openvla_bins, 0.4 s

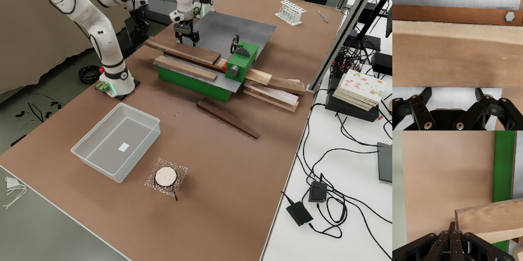R -319 -600 1372, 26 70 67, 84 18 -51, 0. L -51 -532 1339, 3 59 81, -91 -32 27, 87. Camera 868, -1 -60 -80

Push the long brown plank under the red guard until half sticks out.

149 138 120 128 129 128 1 142 132 124 128 127 128 255
